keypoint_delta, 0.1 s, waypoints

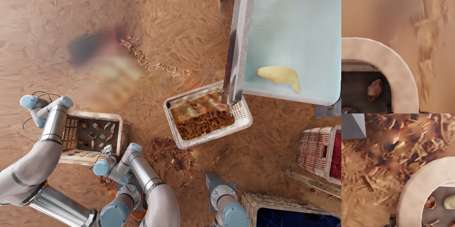R -434 1063 -207, -9 100 0, -99 -9 8, 25. L -852 1057 116, -7 99 -9, 8 10 99, 24. Camera 1290, -6 99 10, 100 6 0

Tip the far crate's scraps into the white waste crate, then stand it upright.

R523468516487497518536503511 L505471493511498491517505538
